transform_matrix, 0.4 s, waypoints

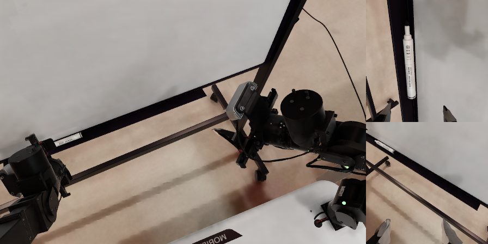R 248 -105 169, 65 56 -52, 65 -76 0, 49. L 379 288 29, 73 2 -68, 68 3 73, 48. Camera 27 72 763, 39 -14 -91, -36 -93 -1
right matrix: 0.390 0.652 0.650 0.248 0.341 -0.758 0.556 -0.105 0.855 0.005 -0.518 0.169; gripper: 0.049
left matrix: -0.035 0.684 0.729 0.379 0.999 0.025 0.025 0.288 -0.001 0.729 -0.684 0.029; gripper: 0.048

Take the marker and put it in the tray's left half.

right matrix: 0.390 0.653 0.650 0.248 0.340 -0.758 0.557 -0.105 0.856 0.004 -0.517 0.170
left matrix: -0.038 0.693 0.720 0.376 0.999 0.026 0.027 0.288 0.000 0.721 -0.693 0.027
